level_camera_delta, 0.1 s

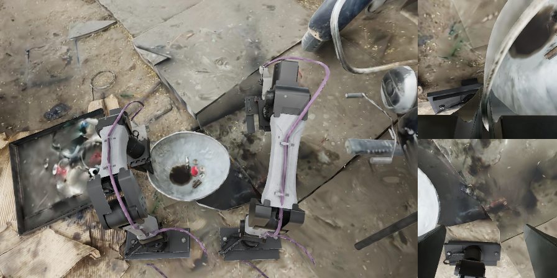R 157 657 389, -2 90 43, 100 0 5, 87. L -226 832 328, 28 96 0, 95 -28 14, 3. Camera 954, -2 88 48, 100 2 0

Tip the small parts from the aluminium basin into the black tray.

R500500500 L502483505508500498497
